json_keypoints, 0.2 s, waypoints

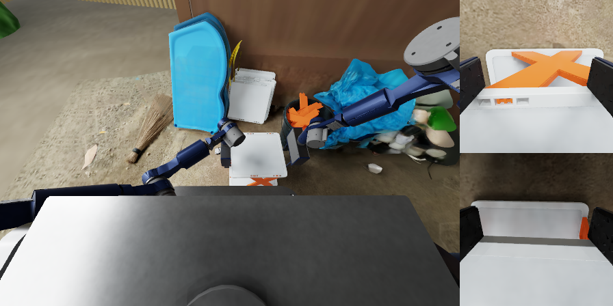R 476 -307 188, 6 1 -100, -100 -1 -6, 86. L 472 14 187, 5 -1 -100, 100 1 5, 86. Base. Camera 119 -2 903, 47 0 -88, 0 -100 0
{"right": {"points": [468.7, -307.9, 308.2, 529.1, -306.7, 191.7, 423.3, -307.3, 185.1]}, "left": {"points": [465.8, 15.2, 307.2, 524.8, 14.4, 190.0, 419.0, 13.8, 184.6]}, "base": [0.0, 0.0, 0.000]}

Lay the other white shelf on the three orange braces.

{"right": {"points": [469.3, -311.5, 307.9, 529.4, -308.9, 191.3, 423.6, -309.8, 185.0]}, "left": {"points": [466.7, 19.5, 308.7, 525.4, 17.7, 191.4, 419.5, 16.9, 186.4]}, "base": [-0.1, 0.1, 0.000]}
